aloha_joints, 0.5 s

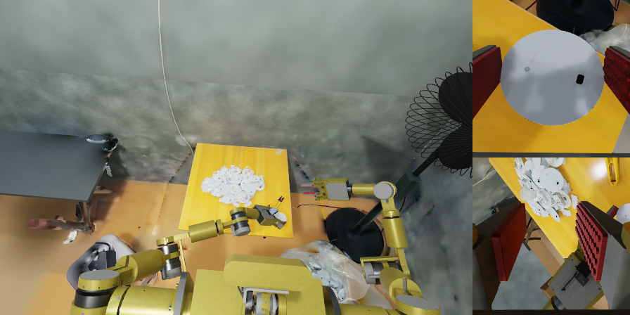R joints -61 72 -102 93 68 -82 -111, 584 -258 224, 29 77 -58, -60 -32 -73, 35. L joints -119 -106 161 -64 -16 43 -17, 506 -160 59, 31 -64 -70, -85 -52 10, 67. Camera -79 61 1270, 62 2 -78, 7 -100 3
[-2.069, -1.853, 2.810, -1.116, -0.276, 0.755, -0.290, 0.81, -1.056, 1.255, -1.772, 1.619, 1.180, -1.435, -1.931, 0.43]

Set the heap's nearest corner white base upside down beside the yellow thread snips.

[-1.946, -1.930, 2.725, -1.037, -0.131, 0.733, -0.115, 0.70, -1.056, 1.255, -1.773, 1.619, 1.179, -1.435, -1.931, 0.44]
